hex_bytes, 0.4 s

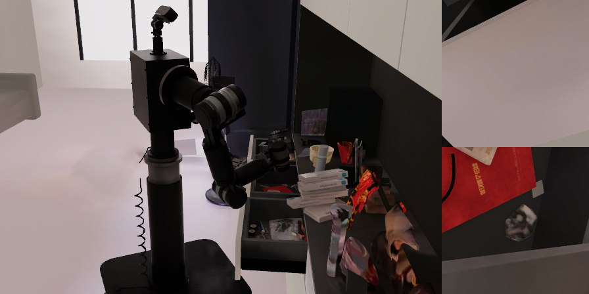R 258 775 1916, 21 97 11, -66 23 -71, 109, tips -111 -43 143, -156 -167 133, -130 -188 133, -104 -207 125. L 57 904 2379, 73 30 61, 63 4 -77, 114, tips -112 41 144, -161 174 130, -135 196 130, -109 215 121. Base. Camera 821, 0 34 94, 100 0 0

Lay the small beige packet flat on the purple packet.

77799AC074E57669C21848007E67F682E83480F82D83681082A836810800800800800800800000800800800800800800800800800800800800800800800
